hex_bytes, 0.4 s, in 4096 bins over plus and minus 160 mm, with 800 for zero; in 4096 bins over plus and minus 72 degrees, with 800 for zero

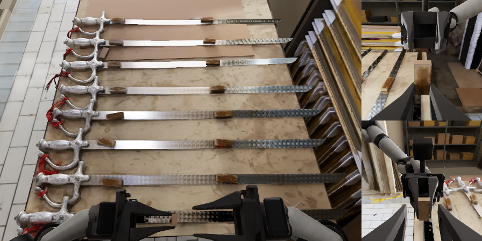R 33 398 21, -100 -1 -1, -1 0 100, 36. L -20 441 23, 100 2 1, 1 1 -100, 17. Camera 552, 0 89 45, 100 0 0

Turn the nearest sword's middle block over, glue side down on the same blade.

7FA80380580080080099F8187F37FF7FF80C7FFE3F
